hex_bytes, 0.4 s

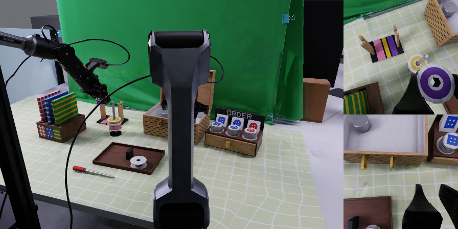R 52 360 799, 20 85 48, 92 0 -38, 30. L -248 329 921, 38 82 43, 75 0 -66, 50. Camera 490, 0 39 92, 100 0 0

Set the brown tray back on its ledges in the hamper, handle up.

7576D57A082C7EA7FCB328627FE84A8007FC7FFEB5
